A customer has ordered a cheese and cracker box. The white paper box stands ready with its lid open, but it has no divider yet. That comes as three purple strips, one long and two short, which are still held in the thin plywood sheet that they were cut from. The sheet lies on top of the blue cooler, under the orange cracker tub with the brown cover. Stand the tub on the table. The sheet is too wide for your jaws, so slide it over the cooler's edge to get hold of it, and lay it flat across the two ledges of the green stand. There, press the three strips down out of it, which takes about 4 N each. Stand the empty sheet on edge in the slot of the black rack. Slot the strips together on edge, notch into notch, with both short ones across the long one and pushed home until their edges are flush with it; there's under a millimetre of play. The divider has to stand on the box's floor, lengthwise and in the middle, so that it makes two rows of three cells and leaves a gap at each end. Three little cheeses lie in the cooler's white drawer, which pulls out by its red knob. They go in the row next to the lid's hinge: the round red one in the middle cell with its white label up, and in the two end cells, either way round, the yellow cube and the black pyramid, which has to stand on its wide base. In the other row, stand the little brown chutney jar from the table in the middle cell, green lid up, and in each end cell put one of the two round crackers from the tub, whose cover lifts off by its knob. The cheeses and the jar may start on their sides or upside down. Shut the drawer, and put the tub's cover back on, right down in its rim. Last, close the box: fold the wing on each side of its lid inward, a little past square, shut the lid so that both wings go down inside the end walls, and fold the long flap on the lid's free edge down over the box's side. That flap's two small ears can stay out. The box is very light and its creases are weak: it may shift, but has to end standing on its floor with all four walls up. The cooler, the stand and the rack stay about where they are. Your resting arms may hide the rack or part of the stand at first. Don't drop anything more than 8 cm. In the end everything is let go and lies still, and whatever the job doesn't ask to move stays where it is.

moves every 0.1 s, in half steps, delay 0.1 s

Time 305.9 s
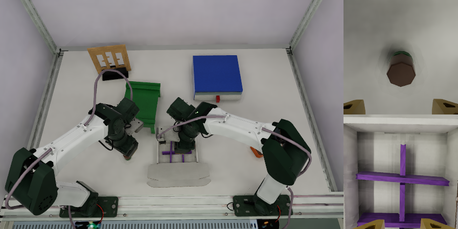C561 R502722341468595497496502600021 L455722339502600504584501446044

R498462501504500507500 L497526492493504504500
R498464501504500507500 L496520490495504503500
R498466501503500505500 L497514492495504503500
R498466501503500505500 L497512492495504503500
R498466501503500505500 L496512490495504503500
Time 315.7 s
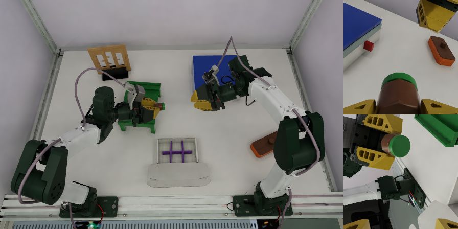C561 R516686367405530491530595502041 L488694370596512525528470409029

R474460526465524531500 L523416511536518456500
R461466524475516527500 L512422497530514469500
R455472518483508522500 L506424487527510479500
R455482507492502517500 L504440491522508486500
R463490504497500511500 L503458493515506491500
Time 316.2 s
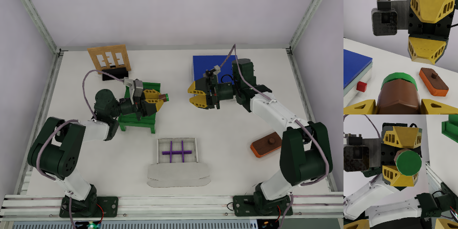C561 R511681371401517499517597482041 L491688372598494521519476405029

R470502505499502506500 L502466496512504493500
R474510504 L502470499510504494500
R476518503 L503472501508504495500
R478522502 L503474501508504495500
R478526502 L503476501508502495500
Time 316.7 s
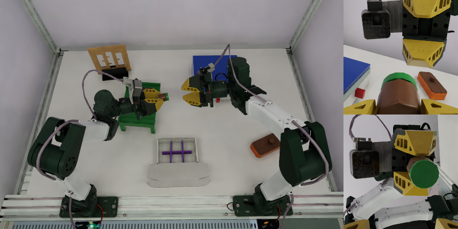C561 R506678371401515500514597482041 L491687371598493520518477404029

R480528503 L503476501508502495500
R486530504 L503476501507502496500
R490532504 L503476501507502496500
R493534504 L501478502507502496500
R492534503 L503478501507502496500
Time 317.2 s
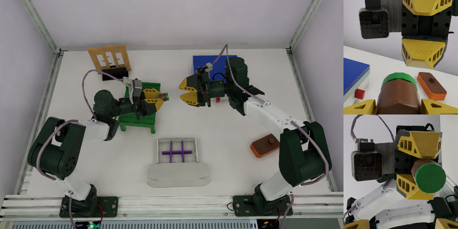C561 R505677371401514500514598483041 L491686371598492520517478404029

R492534503 L501478502507502496500
R492534503 L501478502507502496500
R494534501 L501478502507502496500
R494534501 L501478502507502496500
R494534501 L501478502507502496500
R494534501 L502478503507502496500
R494534501 L502482503505502497500
R494530501 L501490502
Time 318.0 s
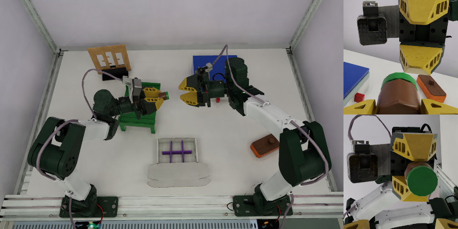C561 R505679371401514500514597482041 L491684372598490519516480403029

R494518501
R497506502
hold
hold
hold
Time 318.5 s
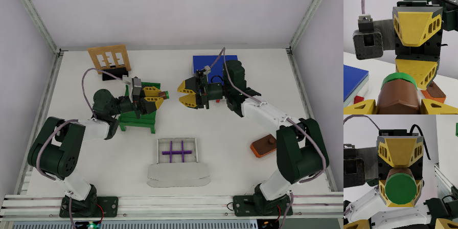C561 R504682371401515500514597482041 L491684371598490518516480403029

hold
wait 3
R488502500
R475502501
R463502502
R463500504
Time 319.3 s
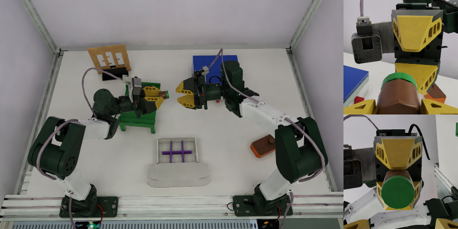C561 R501683371401515499515597480041 L491684372598490518516480403029

R474492507
R479488511
R480484510505502504500
R480484510505502504500
R479482508505502504500
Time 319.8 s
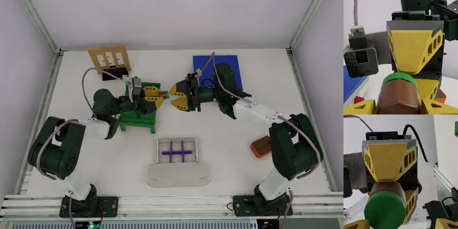C561 R497685371401515499515596479041 L491684372598490518516480403029

R476482508507502503500
R472484503
R473486502
R475486501 L503498498
R478486499 L507498496
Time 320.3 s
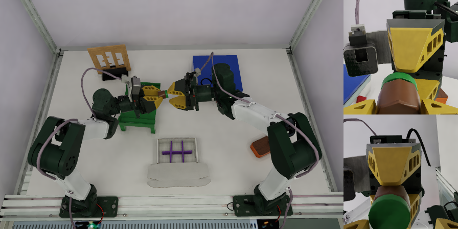C561 R495685372401515501514597480041 L490684372598490519517480404029

R477486498 L507498496
R479486497 L506498494
R479486497 L506498494
R479486497 L506498494
R479486497 L506498494
R479486497 L507498493
R479486497 L507498493
R479486497 L506498494
R479486497 L506498494
R479486497 L506498494
R479486497 L507498493
R479486497 L507498493
R479486497 L506498494
R479486497 L506498494
R479486497 L507498493
R479486497 L507498493
R479486497 L506498494
R479486497 L507498493
R479486497 L507498493
R479486497 L507498493
R479486497 L506498494
R479486497 L507498493
R479486497 L507498493
R479486497 L506498494
R479486497 L506498494
R479486497 L507498493
R479486497 L507498493
R479486497 L506498494
R479486497 L507498493
R479486497 L507498493
R479486497 L507498493
R479486497 L507498493
R479486497 L507498493
R479486497 L507498493
R479486497 L506498494
R479486497 L506498494
R479486497 L507498493
R479486497 L507498493
R479486497 L507498493
R479486497 L506498494
R479486497 L507498493
R479486497 L507498493
R479486497 L506498494
R479486497 L507498493
R479486497 L507498493
R479486497 L507498493
R486486497503496501513 L506498494
R493486497503496501513 L507498493
R501484497503496501507 L506498494
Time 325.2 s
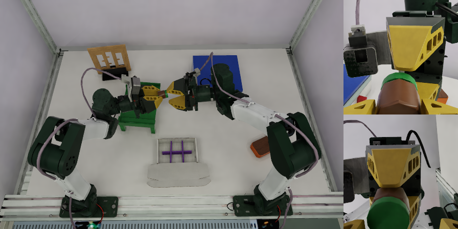C561 R494685371401515500515597479053 L491684372598490519516480403029

R512480504
R514480503
R517478501
R522476501
R522474501507498503500
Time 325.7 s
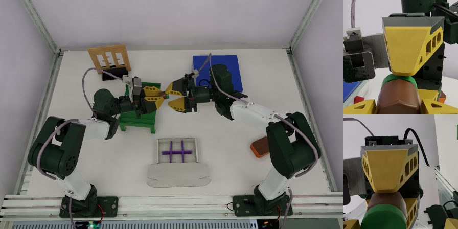C561 R494686371401516500515596478053 L491684372598490518516480403029

R519474500507496503500
R516472495507496503500
R513472494507494503500
R514472496507496503500
R514472496507496503500
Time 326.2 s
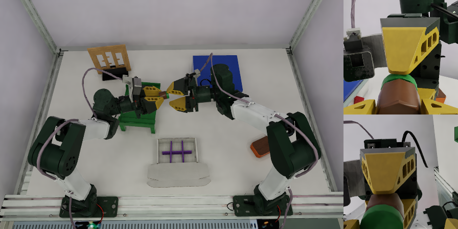C561 R495686372401516500516596478053 L491684372598490518516480403029

R514470496507496503500
R514472496507496503500
R514472496507496503500
R514472496507496503500
R514470496507496503500
R514472496507496503500
R512472497507496503500
R510472496507498503500
R510472496505498504500
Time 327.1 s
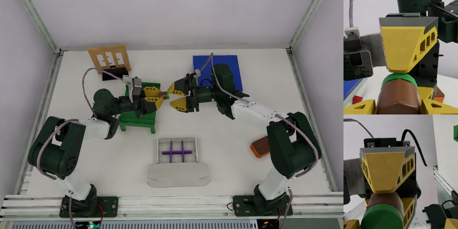C561 R496686372401516500516596478053 L491684371598490517515480403029

R510470496505498504500
R510470496505498504500
R508472497505498504500
R508472497505498504500
R510472496505498504500
R508470497505498504500
R508470497505498504500
R510472496505498504500
R510470496505498504500
R508472497505498504500
R508470497505498504500
R510470496505498504500
R508470497505498504500
R508472497505498504500
R508472497505498504500
R508470497505498504500
R508470497505498504500
R508470497505498504500
R508472497505498504500
R508470497505498504500
R508472497505498504500
R505474497504498502500
R505474497
R505474497
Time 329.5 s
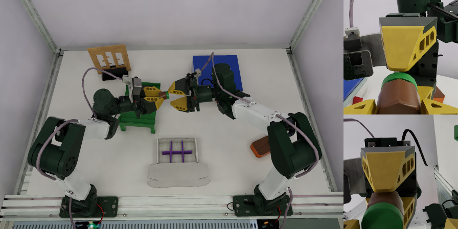C561 R496686372401516500515596478053 L491683371598490517515480403029

R505476497505498504500
R503476498507498503500
R504476500507498503500
R504476500507498503500
R503474498507498503500
R504476500507498503500
R504476500507498503500
R503474498507498503500
R503476498507498503500
R504476500507498503500
R503476498507498503500
R503476498507498503500
R503476498507498503500
R504476500507498503500
R504476500507498503500
R504476500507498503500
R503478498507498503500
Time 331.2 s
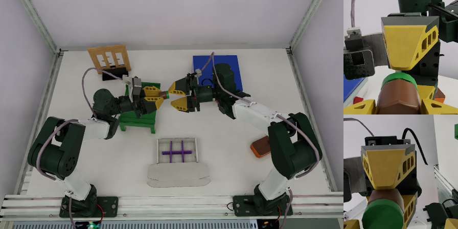C561 R497685371401516499515596478053 L491683371598490518515480403029

R503478498507498503500
R502478499507498503500
R503478501
R503480501
R503480501
R503480501
R503480501
R503480501
R503480501
R503480501
R502482499
R502488499
R500494500
hold
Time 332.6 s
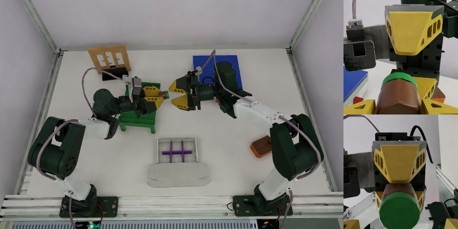C561 R497682371401514499514597481053 L491683371598490518515480403029

hold
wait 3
R500500500
R500496500
R491498501
R486498500
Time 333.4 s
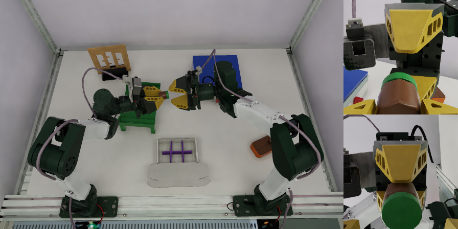C561 R497682371401514499514597481053 L491683371598490518515480403029

R481502500
R477506500
R473508502
R468510501
R469514503
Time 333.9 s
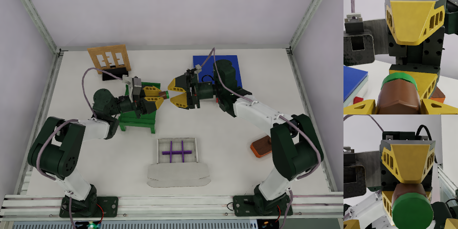C561 R495680371401514498514598483053 L491683371598490518515480403029

R476516508496504498500
R481518512496506498500
R484520512496506498500
R483520511496506498500
R483520511496506498500
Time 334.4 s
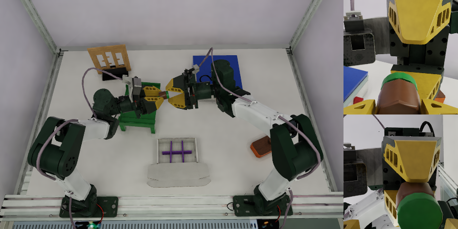C561 R494680371401514498514598483053 L491683371598490518515480403029

R483520511496506498500
R483520511496504498500
R485520509496504498500
R485520509496504498500
R484520508496504498500
R484520508496504498500
R485522509494504499500
R485520509494504499500
R485520509496504498500
R484522508496504498500
R485522509496504498500
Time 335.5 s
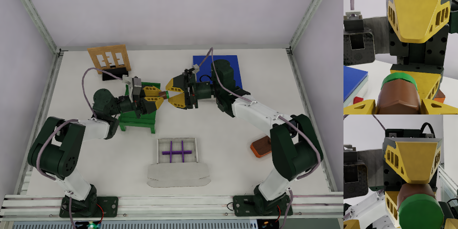C561 R494680371401513498514598483053 L491683371598490518515480403029

R484522508496504498500
R484522508496504498500
R484522508496504498500
R485522509496504498500
R484522508496504498500
R486520508496504498500
R489516509
R488516507
R488516507
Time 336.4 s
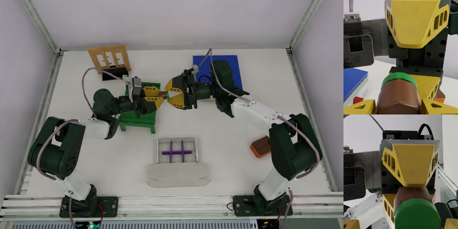C561 R494680371401514498514598483053 L491683371598490518515480403029

R490516506
R490516506
R490516506
R490516506
R490516506
R492514505
R495510503
R498506504
R498504501
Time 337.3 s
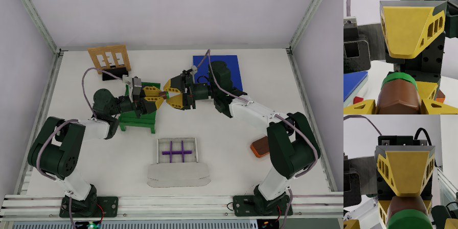C561 R493682372401514499514597482053 L491683371598490518515480403029

R498504501
R500504500
hold
hold
R500504500
hold
R500504500
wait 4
R499502498500500500495
R500502500500500500495
R500502500498500501490
R500504500497500499490
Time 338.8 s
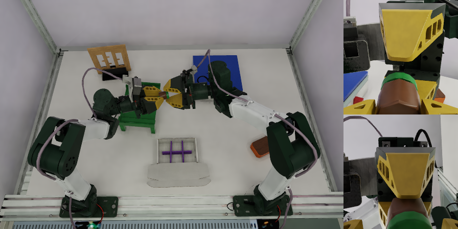C561 R492682372401514500514597482046 L491683371598490518515480403029

R499504498497500499490
R501504497499500498490
R501502497499500498490
R501502497500500500490
R501498497500500500490
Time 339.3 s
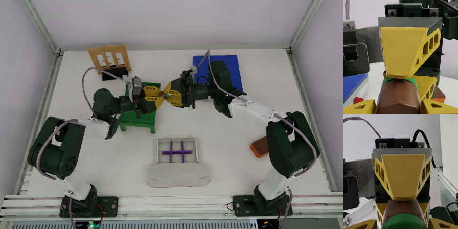C561 R492683372401515500515597480029 L491683371598490518515480403029

R501496497503500501490
R501496497503500501495
R501498497503500501495
R501496497503500501495
R501496497503500501505
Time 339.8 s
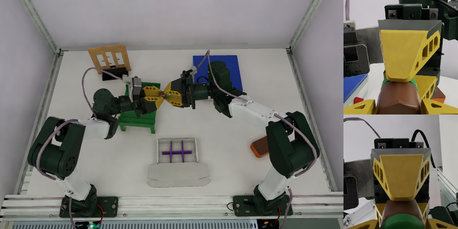C561 R492683372401515500515597480028 L491683371598490518515480403029

hold
hold
R501496497
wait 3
L500502500500500500519
L500502500500500500519
L502502499500500500513
hold
hold
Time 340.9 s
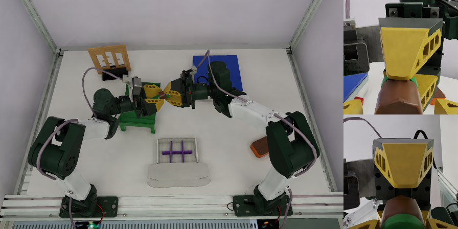C561 R492683372401515500514597481028 L491683372598490518515480403047

hold
hold
hold
hold
hold
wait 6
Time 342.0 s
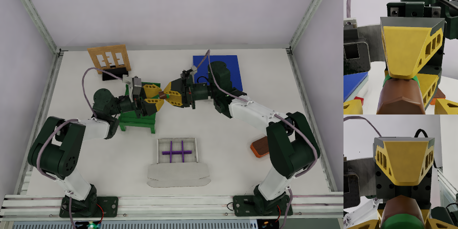C561 R492682372401514500514597482028 L491683371598490518515480403047

L471504495
L442508489
L425508500494492501500
L418500516490486504500
R516506495500500493500 L443492533484478505500
R531508493502500485500 L465490545475474506500
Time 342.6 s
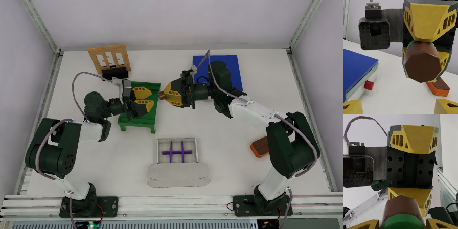C561 R492682372401515500515597482028 L480688374596493526523473407047

R530518484505502471500 L478500556469468510500
R526526481508502460500 L476504571467460511500
R519532486511504453500 L470504573468456517500
R516536483512504448500 L466506566469454519500
R514544477510504444500 L463510554468456524500
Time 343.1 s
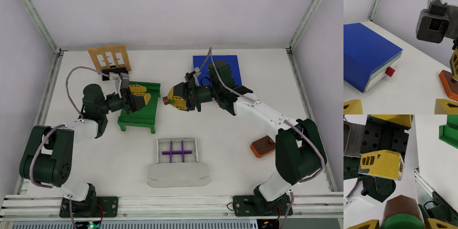C561 R496686368406535502534593487028 L477692383590508543542454421047

R513546471509504443500 L460514546470458528500
R515542474510504444500 L455518533471460532500
R519538477512504443500 L451518523472462534500
R518534480515504444500 L447518509471466537500
R521532480515506444500 L445514499472468538500
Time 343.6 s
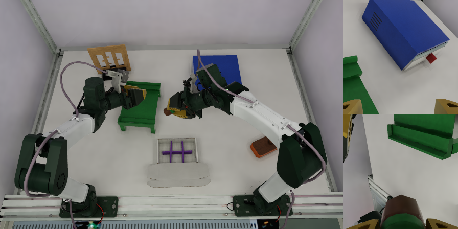C561 R497694362422563506563578493028 L469700388574536557566448446047

R521532480515506444500 L444510485473472540500
R522532482515508444500 L442510475472476543500
R524530485515508444500 L439506462474480545500
R525532487515508444500 L437504455472482546500
R526536489514510442500 L434500442473484547500
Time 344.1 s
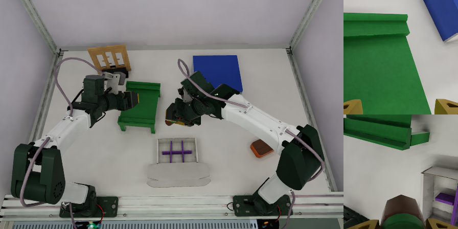C561 R498699355445582513583556500028 L460706384553564555585457468047

R526544489513510440500 L431496434471486548500
R524552490509510438500 L430492426471490548500
R527556490509512438500 L429488419471492548500
R527544498505514452500 L445484438480496536500
R528544497507514454500 L444480433482498535500
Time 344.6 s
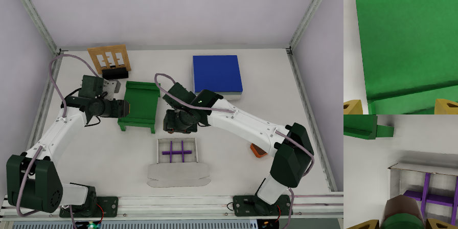C561 R499705350471594520596529505028 L449709372530585542595476481047

R528544497505514452500 L442478430480500536500
R521540496504514457500 L450472439484500531500
R520546497500512462500 L451470441486500530500
R523546502500512469500 L455472443487500529500
R523546502498512473500 L456472445488500526500
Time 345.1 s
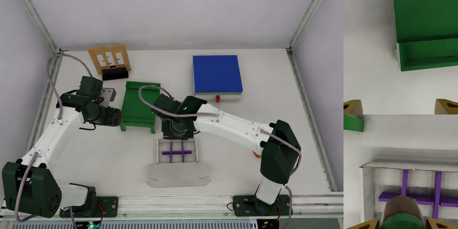C561 R500711348488597523599512504028 L442709361515594530598490484047

R517542501497510476500 L461470452489502523500
R518538498496508479500 L469470465494502518500
R518540498495508480500 L476472477498502513500
R518540498494508483500 L484474486503502508500
R518544498493508481500 L488472491504502507500
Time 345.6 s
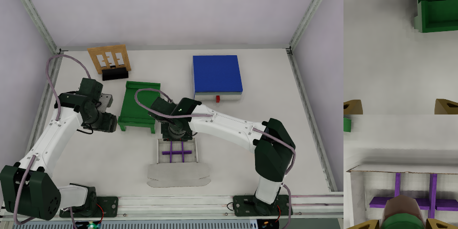C561 R500714348492597522600508503028 L438709356507597523599497484047

R518546498491508482500 L491470494506502506500
R518548498491508485500 L491470494507502503500
R518548498491506485500 L492470495507502503500
R518546498492506486500 L492470495507500503500
R515542498492506486500 L492470495507500503500
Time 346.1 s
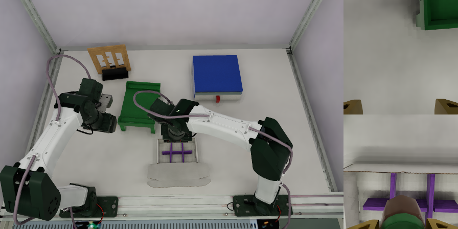C561 R501717348494598520600505503028 L437709355506597523599498484047

R513536499493506488500 L492470495507500503500
R511534498493506488500 L493470497507500503500
R511532498493506488500 L493470497507500503500
R511532498493506488500 L493470497507500503500
R512532500493506488500 L493470497507500503500
R512530500494506490500 L493470497507500503500
